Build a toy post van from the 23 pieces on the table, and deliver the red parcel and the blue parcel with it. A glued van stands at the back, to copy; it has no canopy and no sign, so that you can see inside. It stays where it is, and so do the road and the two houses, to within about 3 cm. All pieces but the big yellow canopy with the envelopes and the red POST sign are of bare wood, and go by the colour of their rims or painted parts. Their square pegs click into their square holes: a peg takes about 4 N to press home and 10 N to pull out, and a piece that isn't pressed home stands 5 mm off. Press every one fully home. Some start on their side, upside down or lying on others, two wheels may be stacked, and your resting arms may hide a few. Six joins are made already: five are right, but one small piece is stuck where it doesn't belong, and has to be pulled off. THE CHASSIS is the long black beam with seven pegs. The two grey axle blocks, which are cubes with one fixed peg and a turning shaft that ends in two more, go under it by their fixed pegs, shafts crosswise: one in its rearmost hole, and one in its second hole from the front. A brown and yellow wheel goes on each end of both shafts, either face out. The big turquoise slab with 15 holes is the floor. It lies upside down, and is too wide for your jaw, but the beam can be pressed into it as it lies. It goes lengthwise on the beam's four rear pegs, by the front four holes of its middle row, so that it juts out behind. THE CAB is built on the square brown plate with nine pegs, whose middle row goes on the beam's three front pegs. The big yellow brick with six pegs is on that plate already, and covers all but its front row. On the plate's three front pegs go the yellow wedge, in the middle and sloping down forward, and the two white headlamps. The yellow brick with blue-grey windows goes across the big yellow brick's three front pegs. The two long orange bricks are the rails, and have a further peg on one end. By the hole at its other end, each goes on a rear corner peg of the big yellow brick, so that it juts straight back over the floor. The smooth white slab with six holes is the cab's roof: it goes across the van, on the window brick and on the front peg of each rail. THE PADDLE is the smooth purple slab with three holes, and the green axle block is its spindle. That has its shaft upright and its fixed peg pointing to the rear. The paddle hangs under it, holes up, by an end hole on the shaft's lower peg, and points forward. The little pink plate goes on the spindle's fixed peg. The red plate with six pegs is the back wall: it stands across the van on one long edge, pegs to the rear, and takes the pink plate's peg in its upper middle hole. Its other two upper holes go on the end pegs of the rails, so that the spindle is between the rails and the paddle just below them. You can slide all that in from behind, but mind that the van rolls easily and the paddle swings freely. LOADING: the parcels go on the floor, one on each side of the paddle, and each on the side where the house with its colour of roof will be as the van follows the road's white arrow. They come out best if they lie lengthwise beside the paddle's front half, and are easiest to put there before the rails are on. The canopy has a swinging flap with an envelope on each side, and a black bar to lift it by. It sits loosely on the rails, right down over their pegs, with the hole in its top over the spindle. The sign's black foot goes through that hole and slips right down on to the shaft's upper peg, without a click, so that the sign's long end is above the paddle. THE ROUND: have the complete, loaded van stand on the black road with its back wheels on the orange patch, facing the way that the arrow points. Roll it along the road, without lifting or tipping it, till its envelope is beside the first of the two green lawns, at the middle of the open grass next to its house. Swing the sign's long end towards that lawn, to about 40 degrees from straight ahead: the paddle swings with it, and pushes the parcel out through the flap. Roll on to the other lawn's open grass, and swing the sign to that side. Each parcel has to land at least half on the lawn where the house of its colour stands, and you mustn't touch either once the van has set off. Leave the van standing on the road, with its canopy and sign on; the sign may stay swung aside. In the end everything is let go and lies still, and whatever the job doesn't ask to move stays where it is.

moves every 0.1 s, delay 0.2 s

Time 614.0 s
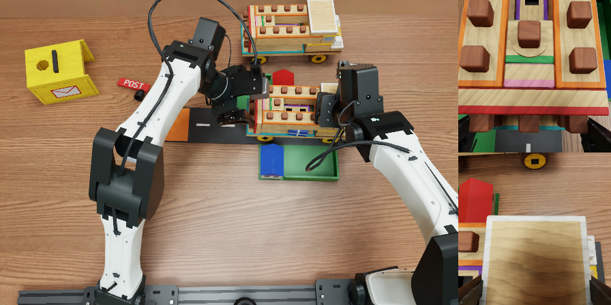C570 R557690348503579561600501495063 L511695348565576497496500400077

R505500496499502499490 L499500499500500502490
R503500497
R501500497 L502499498
R500500497 L502499499
R500500497 L502499498
R500500497 L502499499
R500500497 L502499498
R500500497 L502499499
R500500497 L502499498
R500500497 L502499498
R500500497 L502499498
R500500497 L502499498
R500500497 L502499498
R500500497 L502499498
R500500497 L502499498500501502517
R500500497 L502499498500501502517
R500500497 L502498499501501501512
R500500497 L502498501
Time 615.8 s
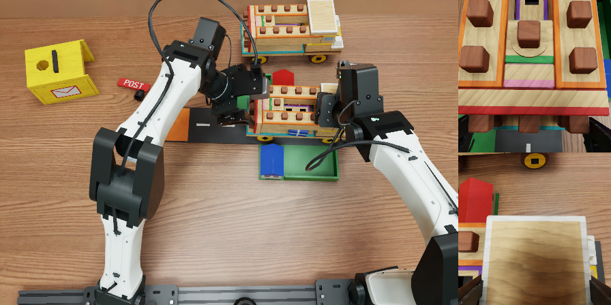C570 R557690348503579561600501494063 L511695348564576497495500400092

R500500497 L501498501
R500500497 L501498500
R500500497 L500497502
R500500497 L499495502
R500500497 L497493503
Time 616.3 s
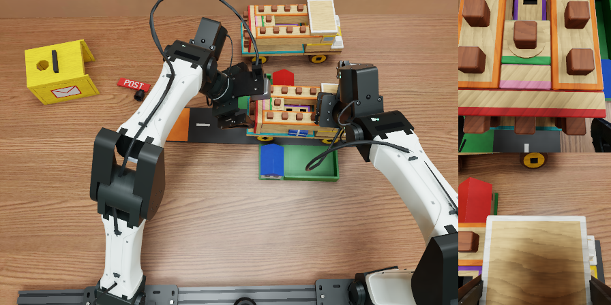C570 R557690348503579561600501494063 L511695347564577497496499400093

R500500497 L496491504
R500500497 L493489505
R500500498 L490487506503500499500
R498500498 L480477508503500498500
R497500499 L470467509503499498500
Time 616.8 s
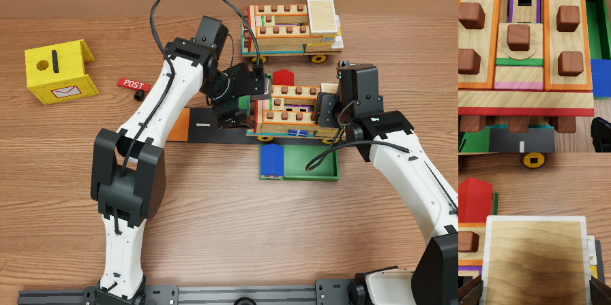C570 R557690348503579561600501494063 L511694346563577495495497400093

L470464512505499497500
R498500500 L464470517506490497500
R495500501 L452480522505480501500
R488500501 L437486522502471505487
R485500502 L427487523500466506487
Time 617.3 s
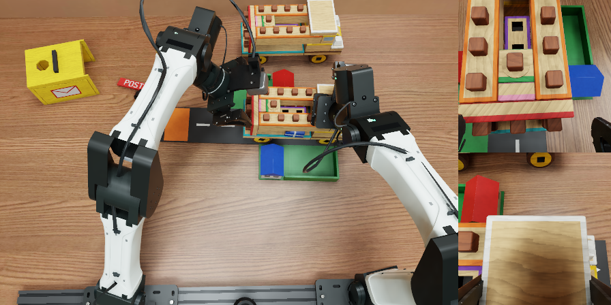C570 R553690347502579561600501496063 L507685346568573495496496400090

R490500502 L438492519500472507493
R488500502 L437497518499473509485
R484500502 L433500518498471510486
R486500502 L437501516499474510493
R484500503 L430499518499472510486
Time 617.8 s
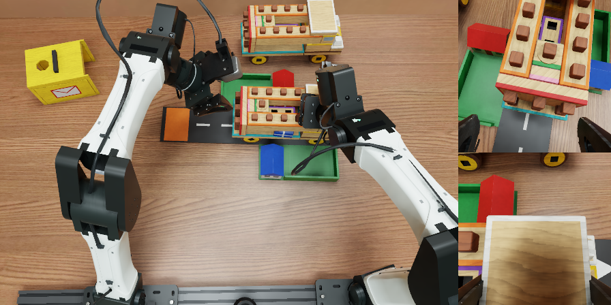C570 R546690347502579561600501495063 L495682349568573508518494402066

R482500503 L427499518500472510486
R482500503 L429500517500473510493
R480500503 L426500516499472510486
R479500503 L424500515499471510486
R479500504 L424501515499472510493
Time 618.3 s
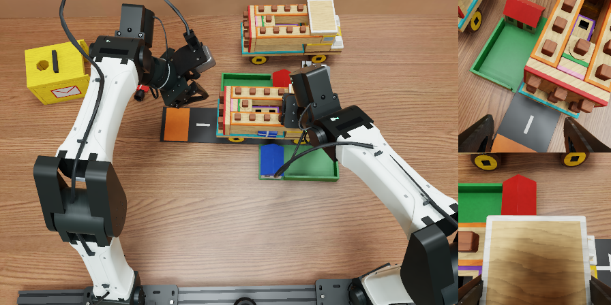C570 R537690348502579561600501495063 L481681354563575520540491409046

R479500504 L422501514499471510500
R479500504 L422502513499471510500
R479500504 L422502512499472510500
R478500504 L421502511498472510500
R478500504 L420502511498471510500
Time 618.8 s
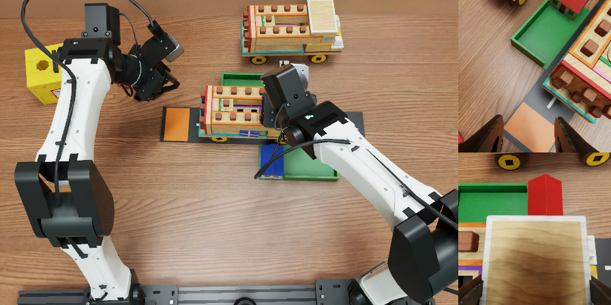C570 R526690348502579561600501495063 L464682359556577532560490420039

R479500505 L420502512499471510500
R480500505 L418503514499471510500
R480501505 L417504513498470510500
R481500505 L419505514498471510500
R482500505 L418508514497470510500
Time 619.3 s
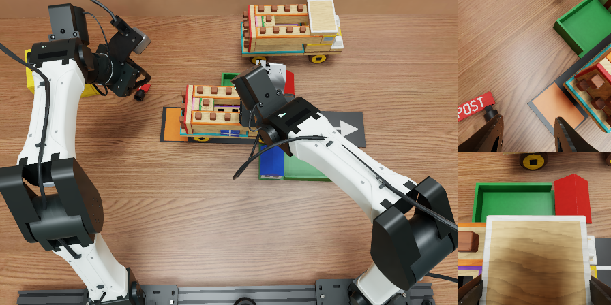C570 R516690348502579561600501495063 L447682363546579542576489436039

R482500505 L416511513496469510500
R490500505 L428510509496474509500
R492500506 L432509507497476509500
R491501506 L428508508497474509500
R487501506 L419509510497470510500
